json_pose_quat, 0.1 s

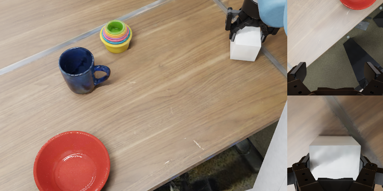R 503 -483 54, 0 0 -100, -60 -80 0, 62. L 325 252 311, -2 1 -100, -67 -74 1, 85. Camera 111 59 793, 44 -25 -86, -50 -87 0
{"right": {"position": [0.503, -0.483, 0.054], "rotation": [0.001, -0.948, 0.319, -0.001], "gripper": 0.062}, "left": {"position": [0.325, 0.252, 0.311], "rotation": [0.000, -0.934, 0.358, 0.012], "gripper": 0.085}}

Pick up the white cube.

{"right": {"position": [0.502, -0.480, 0.076], "rotation": [0.000, -0.948, 0.318, -0.002], "gripper": 0.022}}
